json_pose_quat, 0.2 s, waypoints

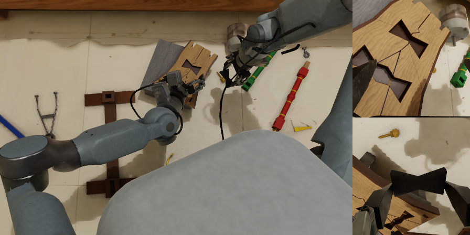R 357 -302 180, 2 25 -97, -100 9 0, 63. L 417 -185 164, 51 -58 -64, -33 -82 47, 100. Camera 93 13 1203, 20 -9 -98, -41 -91 0
{"right": {"position": [0.357, -0.302, 0.180], "rotation": [0.093, -0.669, 0.732, 0.085], "gripper": 0.063}, "left": {"position": [0.417, -0.185, 0.164], "rotation": [0.290, 0.901, -0.085, 0.311], "gripper": 0.100}}

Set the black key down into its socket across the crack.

{"right": {"position": [0.382, -0.282, 0.177], "rotation": [0.087, -0.712, 0.691, 0.091], "gripper": 0.022}, "left": {"position": [0.416, -0.184, 0.163], "rotation": [0.289, 0.902, -0.084, 0.310], "gripper": 0.101}}
